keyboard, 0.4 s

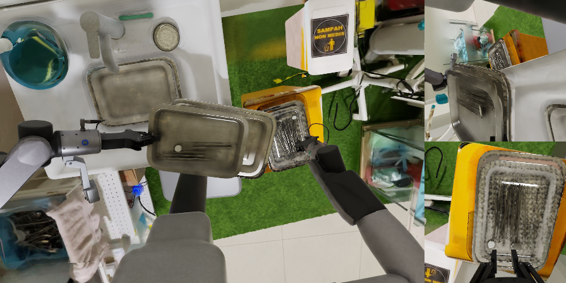R 338 888 -303, 3 100 -8, -92 0 -38, 21. L -156 619 -206, 81 58 -12, -58 81 8, 9. Camera 747, -1 94 -33, 100 1 0

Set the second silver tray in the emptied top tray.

R> x1 L> a16 f1 q1 x9
